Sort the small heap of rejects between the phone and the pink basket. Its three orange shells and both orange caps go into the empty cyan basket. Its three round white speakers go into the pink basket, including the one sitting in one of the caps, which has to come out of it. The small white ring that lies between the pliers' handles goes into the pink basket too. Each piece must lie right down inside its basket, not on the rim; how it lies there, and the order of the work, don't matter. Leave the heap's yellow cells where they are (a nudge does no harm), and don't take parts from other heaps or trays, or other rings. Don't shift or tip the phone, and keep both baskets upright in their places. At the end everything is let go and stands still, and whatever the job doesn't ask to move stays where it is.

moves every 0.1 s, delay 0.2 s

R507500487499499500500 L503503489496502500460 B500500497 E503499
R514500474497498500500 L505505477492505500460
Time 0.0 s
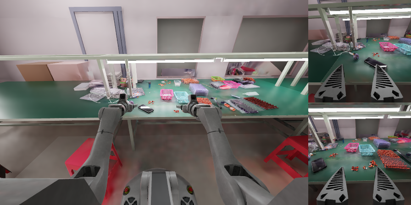C527 R561610445501541591600502499118e550591288 L445605447497539592600503502119e435591289 E500527

R516503473497498500500 L505505477493505500460
R515504472497498500500 L505506476493505501460
R516504468496497500500 L507508471491506501460
R517503469496497499500 L506507472491506501483
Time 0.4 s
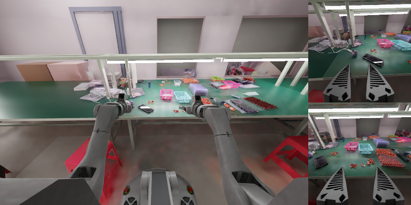C527 R566609436498543590600502501118e554594284 L447607439503547588600503495043e431590289 E500527

R518503469496498499500 L506507473491505501500
R517503467496497500500 L507507472493506501500
R511503478498498500500 L505503482495504501500
R510503482498499499500 L502504483494503501500e444472503
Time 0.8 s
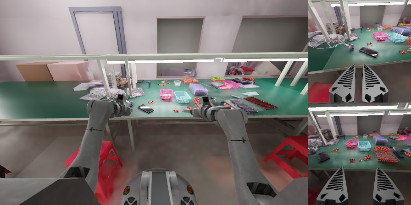C527 R573609424494548588600502505118e561596279 L449609428509557582599503487026e425588289 E500527

R511503475497498500500 L501505477491503502500e433459507
R517502467496497499500 L496507467488505504500e429450508
R516503469496497499500 L494508462487505505500e435449507
R516503469496497499500 L492508457485506505500e441447507
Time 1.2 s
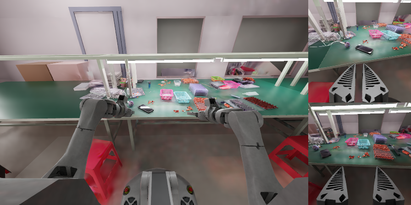C527 R578609415492550586600502508118e567598274 L454611423514561578598502481026e414583289 E500527

R516503467496497499500 L491509454485506506500e449448507
R516503468497498499500 L490507457486506506500e459453506
R515504468497498499500 L490506460487505506500e468458505
R516504466496497499500 L490504467489504505500e477465505
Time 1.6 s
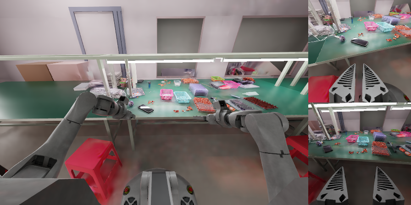C527 R585608401490554584599501511118e578598266 L457615407519575564596501471026e399569291 E500527

R516504468496497499500e542490475 L492502478493503504500
R520504468495498498500e540488475 L497502479493504504500
R521504467496498497500 L502505473492506504500e487469506
R518504469496498498500 L500503477493505504500e486465505
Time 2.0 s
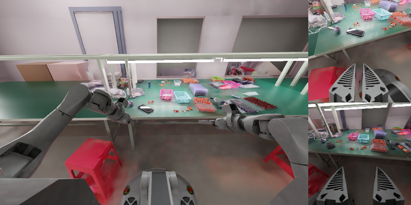C527 R590608391486557581599502515118e588596258 L457617396519582554594502465026e392558293 E500527

R514503469496497499500 L498499479494503503500
R516502467496497499500 L500499478493504504500
R514504468496497499500 L500500479494504504500
R513504469497496499500e523482466 L499495483495504504500
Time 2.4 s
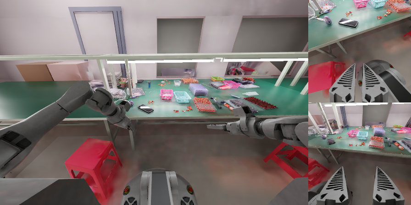C527 R598608378486561578598501517118e597591248 L460622383519590540590501457026e389546296 E500527

R513502470497496499500e523479465 L502498480494504503500
R514505471496497498500 L501496484495503503500
R507505480497498499500 L500496492498502502500
R505503485 L500494495499502502500
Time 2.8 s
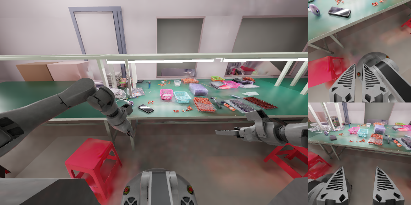C527 R604609366483564575598500522118e605585236 L461623374516594530587501451026e388535299 E500527

R505500487499498500500e512484481 L502499490497502501500e501483505
R505501487e514482481 L503498493498502501500
R507503488498499499500 L502495497499501501500
R505503490 L502498495498501501500
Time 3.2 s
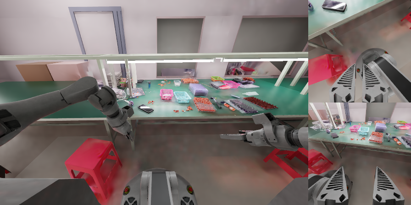C527 R606609362482565574597501524118e607581230 L461623370515595527586501448026e388530301 E500527

R503501493 L502500495e501484504
R503500494e508487489 L501500496499501501500e500482503
R503500494499499499500e509485488 L500493502
R505502493 L501495500500501501500
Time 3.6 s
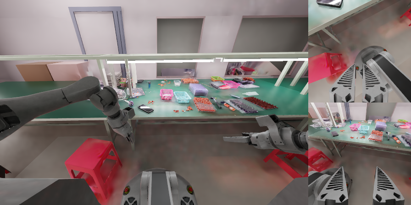C527 R607609359481566573597501524118e610577226 L462624367514596523585500447026e389527302 E500527

R503501495 L501500497
R501500498 Le501490502
Re503495497 Le500490501
Re503495497 L500494505
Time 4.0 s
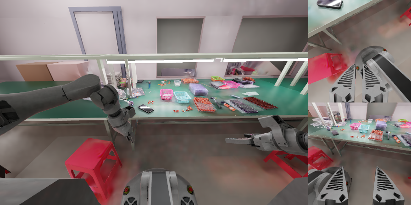C527 R608609357481567572597500525118e612574223 L462624365514597521584500446026e389524303 E500527

L500497503
hold
hold
B505500500
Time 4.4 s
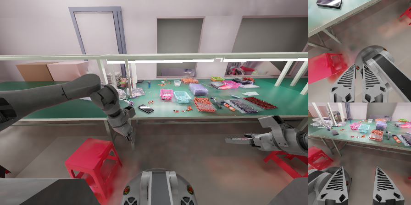C527 R609609357482567572597500525118e612573223 L462623366514596523584501446026e389522304 E500527

B510499500
B515499500
B519498500
B521498500
B521497500
B522497500
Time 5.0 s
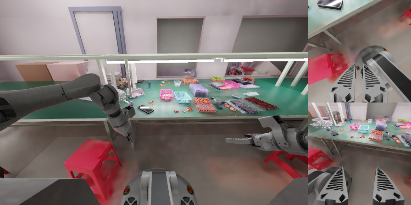C527 R609609358482567572597500525118e612573224 L462623368514596523584501446026e389522305 E500527

B522497500
B522497500
B522496500
B522496500
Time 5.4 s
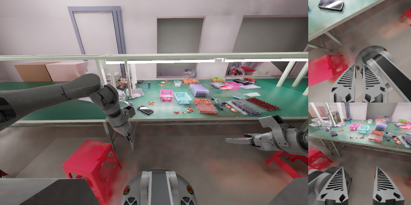C528 R611609355481567572597500525118e615573221 L464623364514596523585501447026e391522300 E500527

B521496500
B521496500
B521497500
B522497500
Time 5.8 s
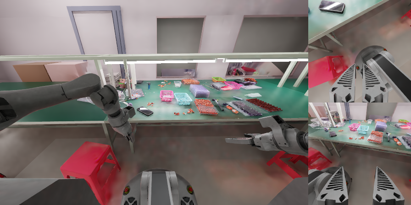C528 R611611354481567572597500525118e616575220 L465625363514596523585501447026e392524300 E500527

B522497500
B522497500
B522496500
B522496500
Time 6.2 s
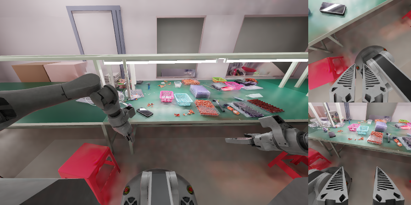C528 R609608358482567572597500524118e611572224 L462622369514596523584501445026e389521306 E500527

B522496500
B522496500
B522497500
B522497500
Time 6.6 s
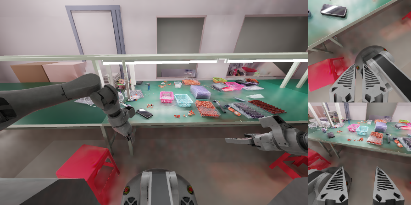C528 R610611355482567572597500525118e614574221 L464624365514596523584501446026e390524302 E500527

B522497500
B522497500
B522497500
B521496500
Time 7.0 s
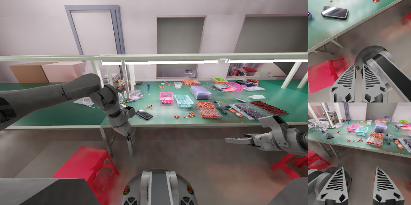C528 R611607351481567572597500525118e615571217 L465621361514596523584501446026e392520298 E500527

B521496500
B521496500
B522496500
B522497500
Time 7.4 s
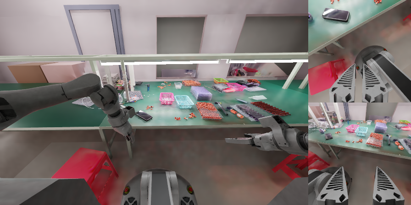C528 R609611355481567572597500526118e614574221 L462624363513596523585501447026e390523300 E500527

B522497500
B522497500
B522497500
B522496500
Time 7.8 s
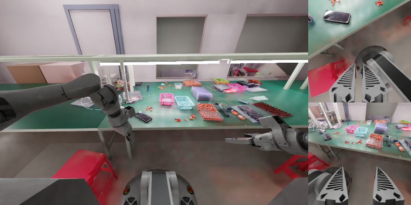C528 R610618356481567572597500526118e615582222 L463632364513596523585501447026e391531300 E500527

B522496500
B522496500
B522496500
B522497500
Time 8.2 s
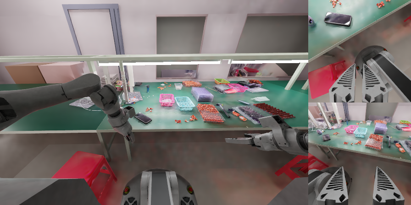C528 R614610357481567572597500525118e619574223 L467624366514596523585501447026e395523303 E500527

B522497500
B521497500
B521497500
B521496500
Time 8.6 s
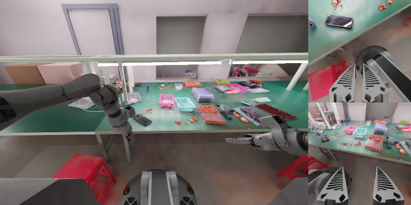C528 R612609356481567572597500525118e616573222 L465623365514596523585501447026e392522302 E500527

B522496500
B522496500
B522496500
B522497500
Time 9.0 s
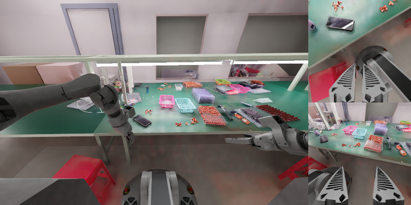C528 R614614359481567572597500526118e620578225 L468628367513596523585501447026e395527303 E500527

B522497500
B522497500
B522497500
B522497500
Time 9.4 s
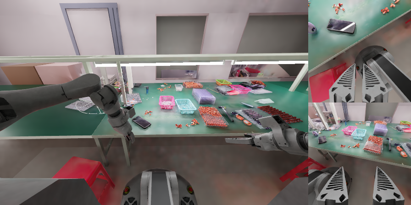C529 R609612354481567572597500525118e613576220 L462626363514596523584501447026e389525300 E500527

B522496500
B522496500
B522496500
B522496500
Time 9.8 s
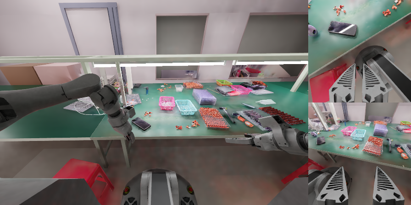C528 R610611354481567572597500525118e614574220 L464624363514596523584501446026e391523300 E500527

B522497500
B521497500
B521497500
B521497500
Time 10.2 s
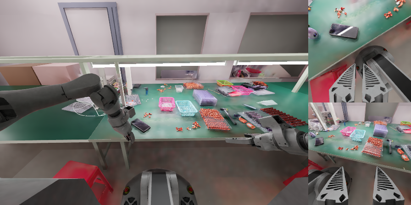C528 R610611355481567572597500525118e615575221 L464625364514596523585501447026e391524301 E500527

B522496500
B522496500
B522496500
B522496500
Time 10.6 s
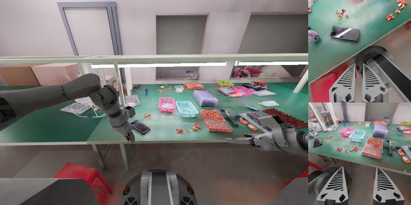C528 R614607354481567572597500526118e618570220 L467620362513596523585501447026e394520298 E500527

B522497500
B522497500
B522497500
B522497500
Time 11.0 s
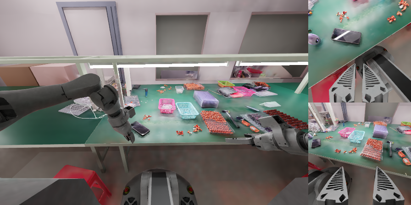C528 R611610356482567572597500524118e614574222 L465624367514596523584501445026e391523305 E500527

B522497500
B521496500
B521496500
B521496500
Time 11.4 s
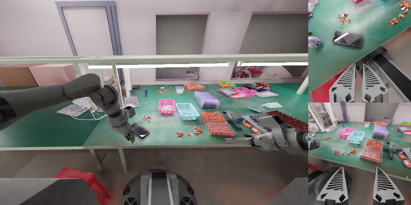C529 R611614355482567572597500525118e614578221 L464628365514596523584501446026e391527302 E500527

B522496500
B522497500
B522497500
B522497500
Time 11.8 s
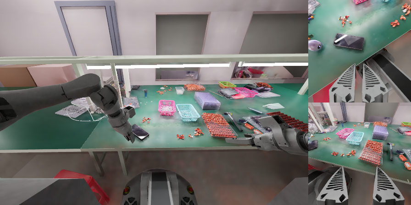C528 R609610355482567572597500525118e613574221 L462624365514596523584501446026e389523302 E500527

B522497500
B522496500
B522496500
B522496500
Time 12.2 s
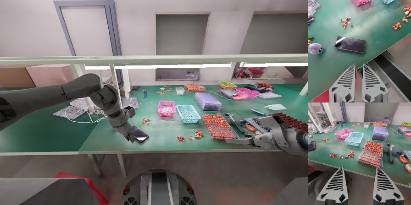C528 R612611354482567572597500525118e616575220 L465625364514596523584501446026e392524301 E500527

B522496500
B522497500
B522497500
B521497500
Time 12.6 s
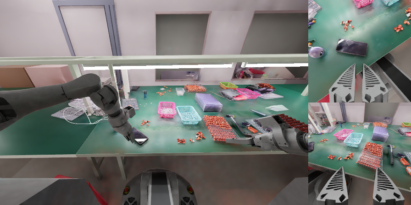C528 R611612355481567572597500525118e615575221 L464625364514596523585501447026e391525300 E500527

B521497500
B521497500
B522496500
B522496500
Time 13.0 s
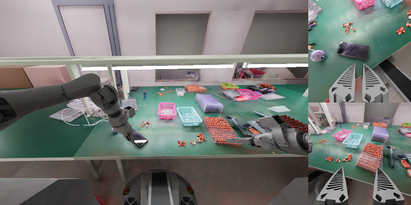C528 R611611354481567572597500525118e615575220 L464625363514596523584501446026e392524300 E500527

B522496500
B522496500
B522497500
B522497500
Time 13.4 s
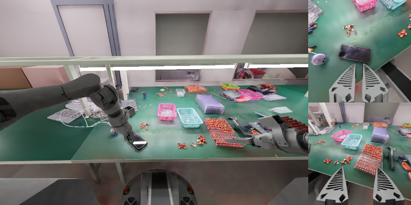C528 R610612355481567572597500525118e614576221 L464626365514596523584501446026e391525301 E500527

B522497500
B522497500
B522496500
B522496500
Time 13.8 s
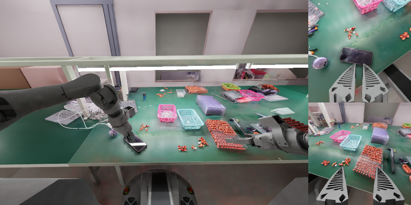C528 R610610355482567572597500525118e614574221 L463624365514596523584501446026e390523301 E500527

B522496500
B522496500
B521497500
B521497500
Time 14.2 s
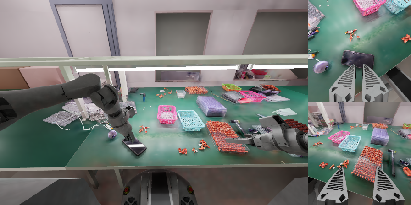C528 R612612356481567572597500526118e617576222 L465626364513596523585501447026e392525301 E500527

B521497500
B522497500
B522496500
B522496500
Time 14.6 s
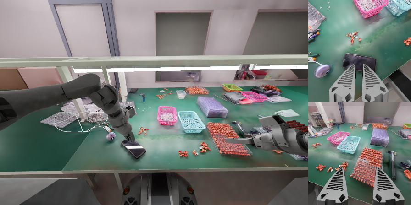C529 R611610354482567572597500524118e614574220 L464624365514596523584501446026e391523302 E500527

B522496500
B522496500
B522497500
B522497500
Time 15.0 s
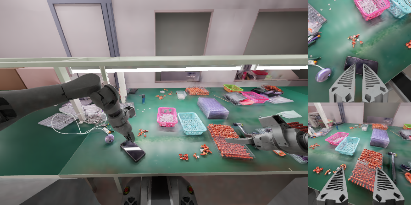C528 R607611358482567572597500525118e611574224 L460625368514596523584501446026e387524305 E500527

B522497500
B522497500
B522496500
B521496500
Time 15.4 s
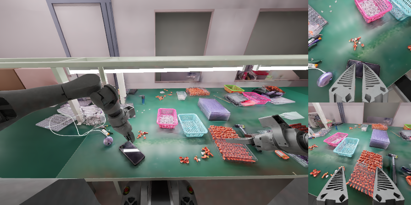C528 R608613353482567572597500524118e611577219 L461627363514596523584501446026e388526300 E500527

B521496500
B521497500
B522497500
B522497500
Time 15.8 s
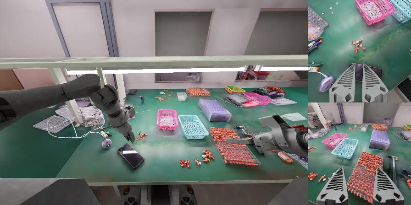C527 R611608353482567572597500524118e614572219 L464622364514596523584501446026e391521301 E500527

B522497500
B517497500
B512497500
B507498500
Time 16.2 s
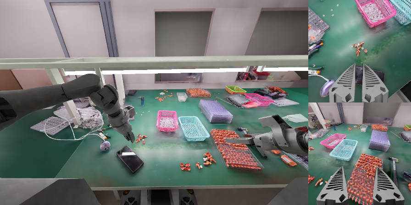C528 R610611354481567572597500525118e614575219 L463625363514596523584501447026e390524299 E500527

hold
hold
hold
hold
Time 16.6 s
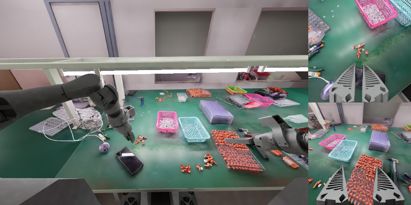C528 R611613354481567572597500525118e615577220 L464627363514596523585501447026e394525302 E500527

L509503504497496501500
L518505508495492502500
L532506518493487503500
L541504527493483504500e565456551
L540498535498488503500
L534501530501496501500
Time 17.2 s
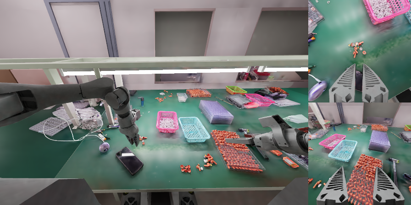C528 R611613354481567572597500525118e615577220 L473634364506599511593499462026e404521312 E500527

L518507510
L507506500e509497504
L501502499e503495501
L501498502
